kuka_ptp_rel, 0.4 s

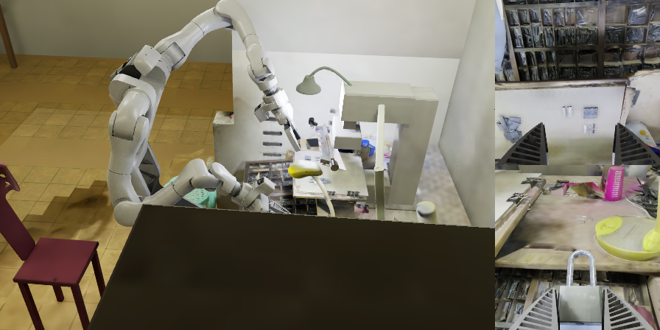R joints -83 -20 5 -142 47 -73 -28, 534 -220 63, 79 8 -61, 10 -99 0, 53. L joints -58 42 126 -121 14 -10 -61, 544 99 204, 45 0 -89, 0 100 1, 78. Camera 514 -1551 1217, -8 82 -56, 99 10 0

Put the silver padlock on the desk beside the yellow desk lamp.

R: PTP_REL {A1 11.53, A2 -3.53, A3 -5.46, A4 11.95, A5 3.94, A6 1.98, A7 -1.40}
R: GRIP(12.2)
L: GRIP(79.9)
